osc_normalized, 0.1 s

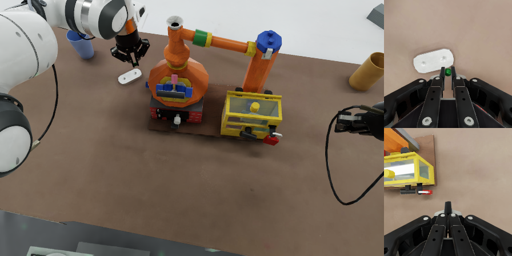R 466 -293 252, 34 18 -92, 1 -98 -19, 0. L 711 317 76, 4 1 -100, 52 -86 1, 13. Camera 140 4 763, 45 8 -89, 19 -98 1

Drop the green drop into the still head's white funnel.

[0.000, 0.000, 0.000, 0.000, 0.000, 0.000, 1.00, -0.029, -0.061, 0.136, -0.033, -0.034, 0.058, 1.00]
